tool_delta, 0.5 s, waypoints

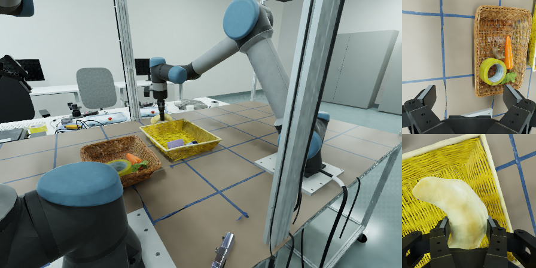R -215 310 1022, -3 98 17, -20 -17 96, 44. L -538 113 541, 30 93 20, 77 -36 53, 85. Camera 440, 0 38 93, 100 0 0

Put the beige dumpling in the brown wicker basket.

R601426495501510440460 L500500500500500500501
